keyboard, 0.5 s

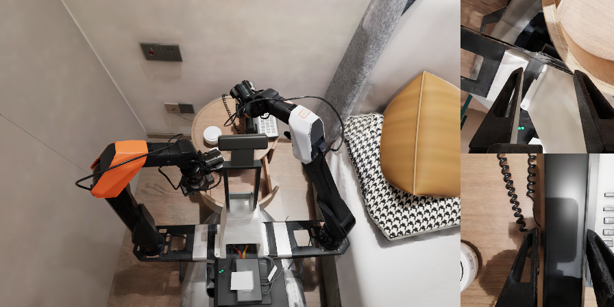R 61 730 586, -3 79 61, 100 0 5, 37. L -120 755 258, 0 100 2, 90 -1 44, 42. Camera 992, -2 88 47, 100 2 0

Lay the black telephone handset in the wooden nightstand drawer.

R> a6 f8 s54 k1 q20 l1 x37 L> a19 r9 w18 i7 e10 l1 z14
